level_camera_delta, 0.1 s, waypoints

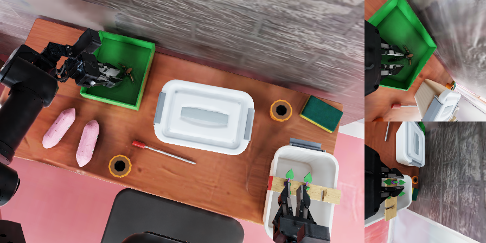R 259 852 -18, 17 47 87, 98 0 -19, 23. L -198 1016 311, 69 72 1, 29 -26 -92, 27. Camera 1049, 0 99 17, 100 0 0

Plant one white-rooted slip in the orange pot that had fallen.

R500500500500499500501 L500501500499500500503
